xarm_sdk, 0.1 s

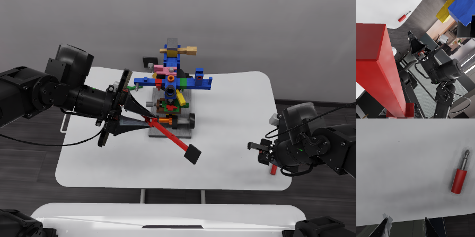R 206 -255 108, 21 11 -97, -22 -96 -16, 31. L 240 52 254, -6 -89 -46, 65 -38 66, 21. Camera 0 -1 700, 48 -2 -88, 1 -100 3
right.set_servo_cartesian([206.2, -255.0, 107.8, -170.7, -10.2, -14.7])
right.set_gripper_position(297)
left.set_servo_cartesian([240.2, 51.6, 253.9, 124.6, 36.7, 18.9])
left.set_gripper_position(202)

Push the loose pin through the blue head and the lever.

right.set_servo_cartesian([202.1, -284.4, 84.3, -175.8, -12.3, -19.2])
right.set_gripper_position(306)
left.set_servo_cartesian([240.2, 51.7, 253.8, 124.6, 36.7, 18.9])
left.set_gripper_position(0)
